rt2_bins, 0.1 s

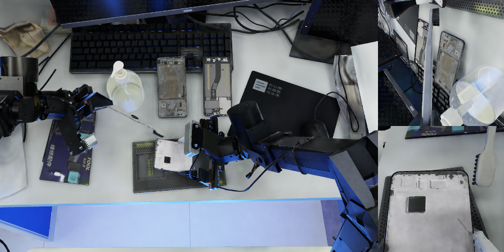R 273 -10 46, 2 85 -53, 100 -5 -4, 74. L 354 157 160, 30 -76 -58, 4 62 -79, 7. Camera -2 -4 866, 39 -2 -92, -1 -100 1

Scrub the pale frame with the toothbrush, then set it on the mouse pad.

0 128 129 124 114 129 127 158 123 128 122 124 128 131 254
